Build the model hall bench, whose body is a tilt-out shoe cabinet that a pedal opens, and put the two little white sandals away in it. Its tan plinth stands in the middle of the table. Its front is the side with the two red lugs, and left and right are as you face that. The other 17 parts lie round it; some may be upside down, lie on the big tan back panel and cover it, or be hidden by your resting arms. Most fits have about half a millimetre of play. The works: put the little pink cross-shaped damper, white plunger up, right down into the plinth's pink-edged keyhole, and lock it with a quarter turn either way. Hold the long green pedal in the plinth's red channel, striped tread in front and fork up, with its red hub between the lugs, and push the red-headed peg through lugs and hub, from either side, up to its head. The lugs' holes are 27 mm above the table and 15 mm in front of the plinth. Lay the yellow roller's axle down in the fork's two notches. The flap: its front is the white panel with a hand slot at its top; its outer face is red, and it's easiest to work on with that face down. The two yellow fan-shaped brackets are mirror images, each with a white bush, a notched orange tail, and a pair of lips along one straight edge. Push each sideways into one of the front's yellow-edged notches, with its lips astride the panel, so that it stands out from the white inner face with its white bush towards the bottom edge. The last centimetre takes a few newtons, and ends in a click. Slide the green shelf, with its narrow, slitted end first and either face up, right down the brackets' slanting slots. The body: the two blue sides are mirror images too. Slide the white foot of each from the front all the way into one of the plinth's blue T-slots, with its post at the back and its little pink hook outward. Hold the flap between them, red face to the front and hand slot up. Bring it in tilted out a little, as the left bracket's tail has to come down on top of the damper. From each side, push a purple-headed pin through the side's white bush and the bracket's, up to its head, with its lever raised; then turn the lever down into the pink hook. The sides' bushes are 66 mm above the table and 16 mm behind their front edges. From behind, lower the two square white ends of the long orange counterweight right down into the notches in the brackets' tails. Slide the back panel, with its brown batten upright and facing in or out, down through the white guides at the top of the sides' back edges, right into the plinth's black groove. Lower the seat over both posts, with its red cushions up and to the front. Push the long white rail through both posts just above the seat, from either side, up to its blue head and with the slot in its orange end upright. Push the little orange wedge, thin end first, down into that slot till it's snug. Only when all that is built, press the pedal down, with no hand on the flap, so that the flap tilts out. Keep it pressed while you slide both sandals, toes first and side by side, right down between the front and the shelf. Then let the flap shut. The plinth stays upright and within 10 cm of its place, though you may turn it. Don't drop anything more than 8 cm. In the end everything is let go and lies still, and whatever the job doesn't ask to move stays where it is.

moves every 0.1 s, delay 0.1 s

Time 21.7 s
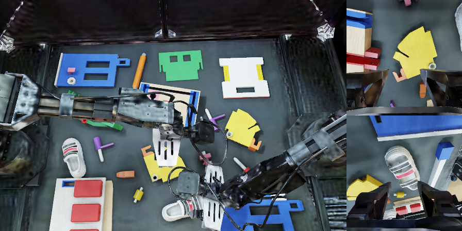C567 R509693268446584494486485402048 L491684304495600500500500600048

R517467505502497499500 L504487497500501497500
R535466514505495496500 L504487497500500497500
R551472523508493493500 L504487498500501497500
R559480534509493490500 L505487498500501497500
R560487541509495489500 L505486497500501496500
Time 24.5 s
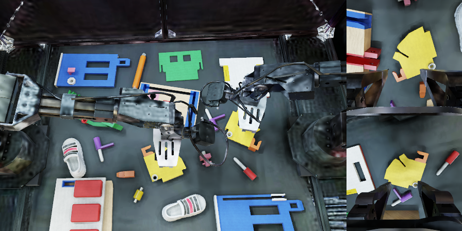C567 R550680324510599503477505403048 L491684303495600500501500600048

L503487498500501497500
L504488497500500497500
L504487497500501496500
L503488497500501497500
L504486497500501496500
L504488498500501497500
L504487498500501497500
L504487498500501497500
L503488497500501497500
L504488497500501496500
L504487497499501496500
L504487497500501497500
L502488496500501497500
L503488497500501497500
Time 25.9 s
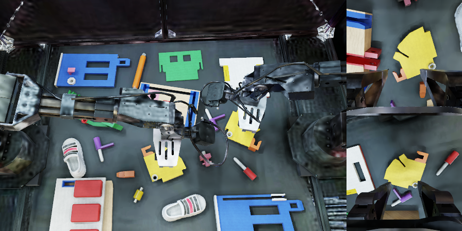C567 R551680324510599503477505403048 L491684304495600500501500600048

L504487497500501497500
L504486497500501496500
R497500499499496500500 L504488498500501497500
R493501498499492500500 L504487497499501496500
R490504496498483500500 L504487497500501496500
R486507494497475500500 L503488497500501497500
R485508492497472500500 L502488497
R485508492497473500500 L502487497500501497500
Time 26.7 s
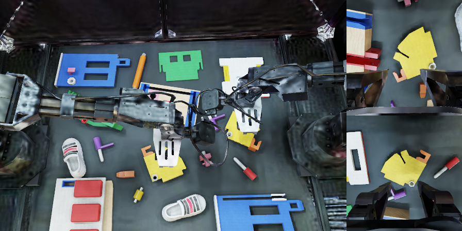C567 R547682323510599503501503400048 L491684304495600500501500600048

R489506494498480500500 L503488497499501497500
R491504493498485500500 L503488501500499497500
R495502493499492500500 L503487504500498497500
R499502494499495500500 L504488507500498497500
R500501494500497500500 L503487507500498497500
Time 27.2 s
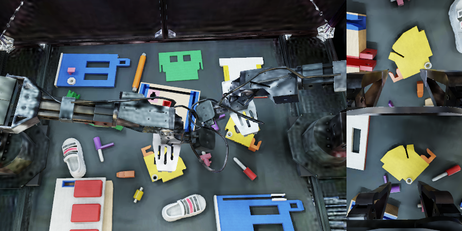C567 R544684323510600503522501403048 L491684301495600500504500600048

R500501493500497500500 L504487507500498496500
R500501494 L504488507500497497500
R500501493 L504487507500497497500
R500501493 L504487507500498497500
R500501493 L504488507500498497500
R500500493 L504488507500497497500
R500500493 L504487507500498496500
R500501493 L504487507500498497500
R500501493 L504487506500498497500
R500501493 L504487507500497497500
R500501493 L504487506500498496500
R500501493 L504488507500498497500
R501500493 L505487507500498496500
R500501493 L504487506500498497500
R500501493 L504488508500498497500
R500501493 L504487507500497496500
R500501493 L504488507500498497500
R500501493 L504487507500497497500
R500500493 L504488508500498497500
R500501493 L504487508500498496500
R500501493 L504488506500498497500
R500501493 L504487507500498497500
R500500493 L503488507500497497500
R500500493 L504488508500497497500
R502503495 L504487507500498496500
R504504497498498499500 L504488508500497497500
R501503505498499500500 L504487507500497497500
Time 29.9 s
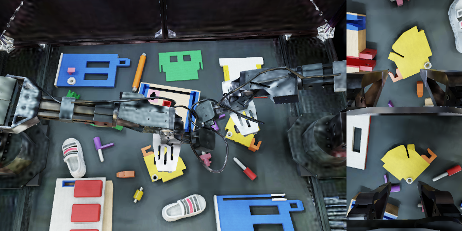C567 R543684323509600503523501403048 L491684301495600500504501600048

R498501513499500501500 L504487507500498497500
R495502526499502501500 L504487507500498497500
R493503536499503501500 L504487504500499496500
R490505534499498501500 L504487501500499496500
R485507526498492501500 L503488500500500497500
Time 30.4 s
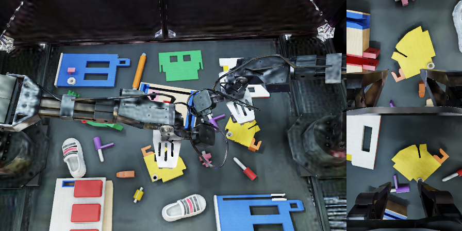C567 R542685332508600502524500403048 L491684303495600500502500600048

R487509501498486499500 L503487500500500497500
R492510482498482498500 L503488500500500497500
R495506472498481499500 L503487500500500497500
R497502470499482500500 L503488500500500497500
R500502471499484500500 L503487500500500497500
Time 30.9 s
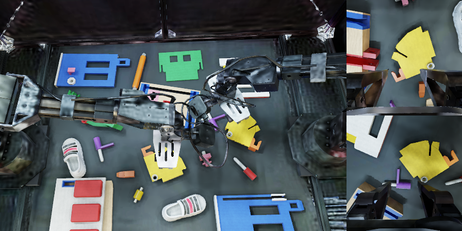C567 R537687331509600501546497411048 L491684303495600500502500600048

R502501471499484500500 L503488500500500497500
R502499473499484500500 L504488501500500497500
R502498472499484501500 L503488503500499497500
R501497475499487501500 L503487505500498497500
R501497479499490501500 L502488509500496497500
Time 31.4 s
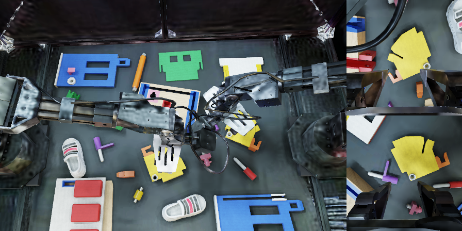C567 R537689322510599502562496422048 L492684300496600500505501600048

R500495486499493502500 L502489512500496497500
R499495488499495502500 L502489514500495498500
R498494490499497503500 L501489514500496498500
R499494491499498502500 L501490513500496498500
R500495491499498502500 L501490514500496498500
R500495491499498502500 L500491513500496499500
R500495491499498502500 L501490513500496498500
R500495491499498502500 L501490513500496498500
R499495491499498502500 L501490514500496498500
R499495491499498502500 L501490513500496498500
R506495491499497502500 L498483513500496498500
R513496492499497502500 L496478513500496498500
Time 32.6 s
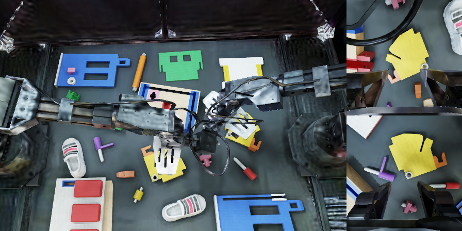C567 R537689320510599503566495425048 L492683299497600499505501600048

R524497495499497502500 L491479507500498498500
R529498498 L489482501500500498500
R524500499 L491483495500501497500
R523501501 L492483493500502496500
R522502502 L492483493500502496500
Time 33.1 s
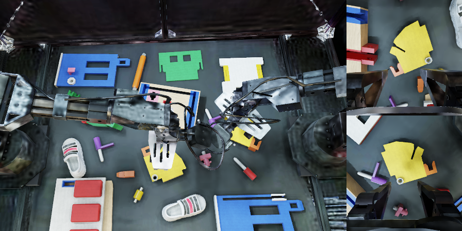C567 R545688319507600502569497428048 L488682301494600500503501600048

R522502502 L492484493499502497500
R518502502 L494484493499502497500
R514501501 L496484494499502497500
R513502500 L496485494499502496500
R513503500 L496485495500502496500
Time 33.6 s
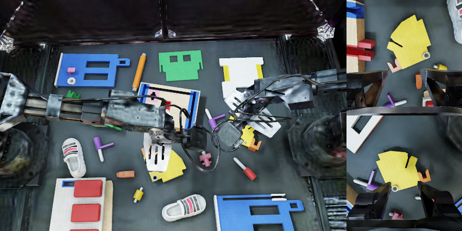C567 R551688320507600502569497427048 L485682300494600499504501600048

R513502500 L497485495500502496500
R512502501 L498484495500502497500
R507501501 L500485496500501497500
R504501501500501499500 L503485498500500496500
R503501500 L503484498500500496500
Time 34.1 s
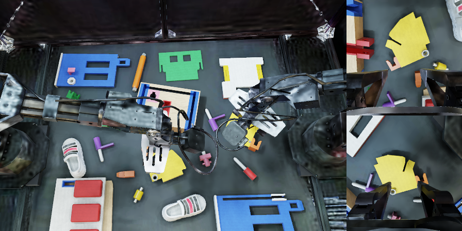C567 R554688321507600502569497427048 L484682300494600500505501600048

R502501500 L503485498499500496500
R503501500 L503484498499501496500
R502501500 L503484497500501496500
R503501499 L503484497500501496500
R503501500 L503484497500501496500
R503501500 L503485498499501496500
R502501500 L503484498499501496500
R503501500 L503484497500500496500
R502501500 L503486498500500496500
R502501500 L503485497500501496500
R502501500 L503485497500501496500
R503501499 L503484498499501496500
R503501499 L503484498499501496500
R502501499 L503486497499501496500
R502501500 L504484497500501495500
R502501500 L504485498500500496500
R502501500 L503484497500501496500
R502501500 L502485497500501496500
R502501499 L503485497499501496500
R502501499 L503485498499501496500
R502501500 L502485498499501496500
R502501500 L503485498500501496500
R503501499 L503485497500501496500
R502501500 L503484498500501496500
R504504503500502498500 L500484499499497496500
R505507505500503497500 L498485500499493495500
R506506502499498497500 L496487503498483495500
R507504497498492499500 L496488507497474495500
R508504493497480500500 L495491510497468496500
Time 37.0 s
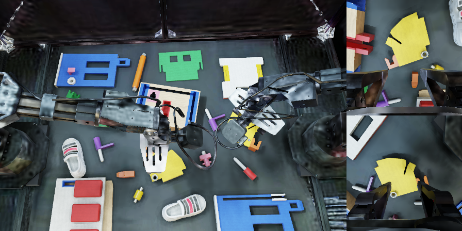C567 R554689322508600502570496428048 L483682299495600498490501600048

R509504490497471500500 L494493511497464496500
R509503488496464501500 L494493511497463497500
R510503486495461500500 L494493510496463497500
R510504485495460501500 L494494510496463497500
R510505485496460501500 L494495510496462498500
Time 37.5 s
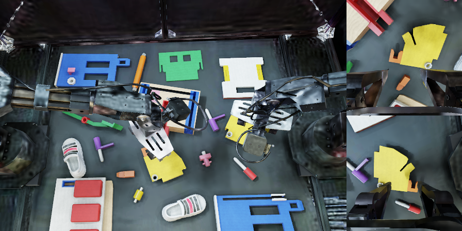C567 R556689319506600501596495472048 L480685304498600493437505578048

R510505485496459501500 L495497509496463498500
R510505486496459500500 L494497509496463499500
R511507486496459500500 L495497508496463499500
R510507486496460500500 L495498507496463500500
R510508487496460500500 L496500508496463501500
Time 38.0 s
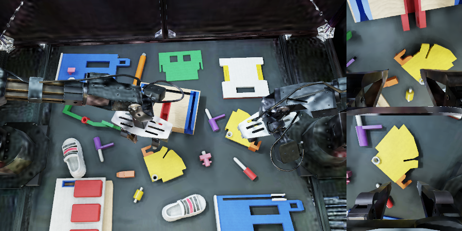C567 R559690314503600498593498537048 L477688308502599488404505528048

R511510487496460499500 L496500506496463501500
R511512489496462498500 L497502505496466501500
R510513491496464497500 L498503503496469501500
R509512493497474496500 L499501502497477501500
R509510494498482496500 L499498502498485500500
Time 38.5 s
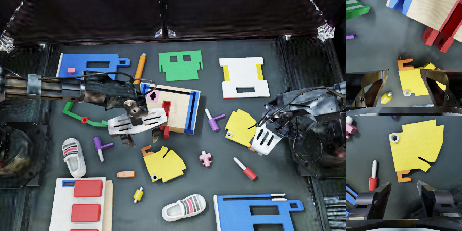C567 R561693310503600496559501581048 L476693309505599484403501477048

R506505496499491498500 L501494500499493499500
R503502498499497499500 L504491499500498498500
R503502499 L503490499
R504503499 L503491499
R504502499 L503491500
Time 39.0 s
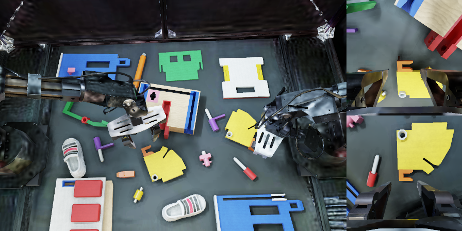C567 R561694309505600495547502588048 L476694310506598484406499465048

R504502499 L504490499
R505503499 L503491500
R504503500 L503491500
R504503500 L503491500
R504503499 L503490500
R505503499 L503490500
R504502500 L504490500
R504502500 L503490500
R505503499 L502491499
R505503499 L503490499
R504503499 L503491500
R505503500 L504490499
R505503500 L504490500
R505503499 L503490500
R504502499 L504490500
R504503500 L503491499
R504503500 L503491499
R504502499 L503491500
R505503499 L504490499
R505503499 L503490500
R505503500 L504491499
R504502500 L504491500
R507509500500500497500 L502498499
R509516501500500496500 L500505498
R510523499500500496500 L500513496
R509524499500499496500 L500516494
R509522497500499497500 L499516494
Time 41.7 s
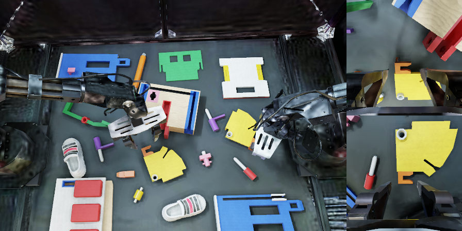C567 R561698310506600495547502588048 L477696310508598484407502464048

R508519497 L499513494
R509516497 L498512494
R509514497 L498510494
R509512497499499497500 L499507495
R509510498 L498505495
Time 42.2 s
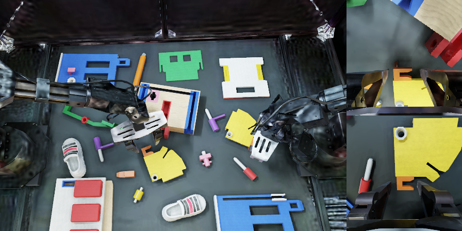C567 R562703309506600495546502589048 L477701309508598484407502463048

R509509498 L497504495
R507506499500500498500 L499502496
R505503499500500499500 L502498497
R505502499 L503497497
R506502499 L504495498
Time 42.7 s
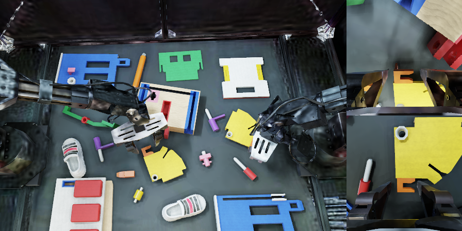C567 R561705309505600495546502589048 L477703309507598484407501463048

R506503499 L503496498
R506502500 L503496498
R507502499 L503496498
R507503499 L503496498
R507503499 L504496498
R506502499 L503495498
R507503499 L503495498
R507503499 L503495498
R507503499 L503495497
R507503499 L504495498
R507503499 L503495498
R507503499 L503496498
R506503499 L503495498
R506502499 L503496498
R505502499 L503496498
R506502499 L503496498
R505502499 L504495498
R506502499 L503496498
R506502499 L502496498
R506502499 L501497497
R506502499 L501497498
R506502499 L501497498
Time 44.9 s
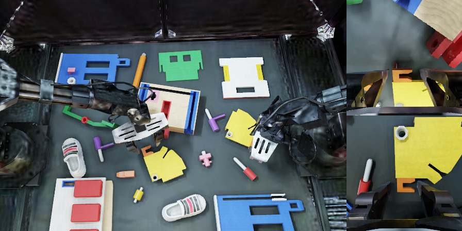C567 R562705309505600495546502589048 L478703309507598484407501464048

R503501499 L502497498
R502501499 L501498498
L501497498
L501497499
R500501501 L499501498
R499501501500501499500 L497503498500500500500
R498500502 L494505498500500501500
R497500502 L493505497
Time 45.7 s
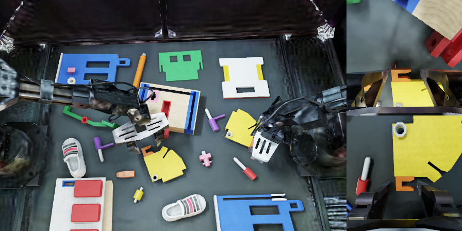C567 R563705309507600495546502589048 L478703309508598484407501464048

R497500502 L494504497
R496499502 L495503497
R498500501 L497501498
R498499500 L499499498500500500500
R499499500500500501500 L502496499
L501497499
L501497499
L501497499
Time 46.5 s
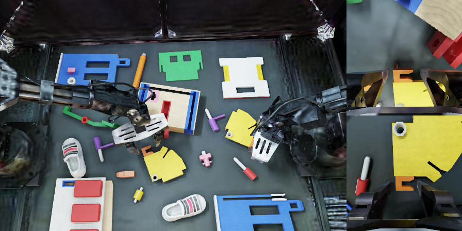C567 R563705309507600495546502589048 L477703308507598484407501464048

L501497499
L501497499
L502498499
L501498499
L501498499
L501497499
L502497499
L501498499
L501498499
L501498499
L501498499
L502497499
L502497499
L501498499
L501497499
L502497499
L501498499
L501497499
L501497499
L502497499
L502498499
L501498499
L501498499
R500501500500500500460 L501498499500500499460
R500500499500500500460 L501498499500500499460
R500501500500500500466 L501498499500500500467
R501501500500500500472 L500498499501500500471
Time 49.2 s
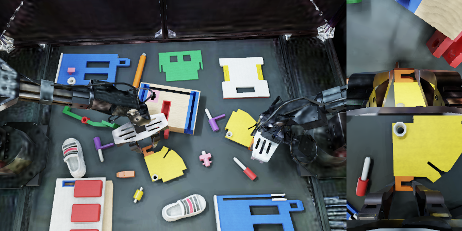C567 R563705309506600495546502589029 L478703308507598484407501464030

R501501500500500500473 L500497499500500499471
R501501500500500500473 L501498499500500499471
L501498498
L501497498
L500498499
L500498498
L500498498
L500498498
L499498499
L500498498
L500498498
L500498499
L500498499
L500498498
L500498498
hold
L500498499
L500498499
L499498498
L500498500
L500498499
L499498499
L500498500
hold
L500498500
hold
L500498499
R498495501 L496499500500500501490
R496490502501502500490 L493499500500499502490
R495478504500505502490 L496486501502501498490
